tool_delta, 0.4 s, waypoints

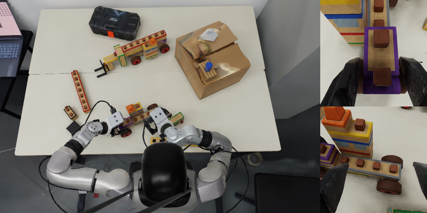R -42 907 270, -51 53 68, 79 -1 61, 78. L -167 962 243, 63 71 30, 43 0 -90, 46. Camera 1034, -1 95 32, 100 1 0

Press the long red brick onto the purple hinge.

R500500500500500500501 L518498485501500501501
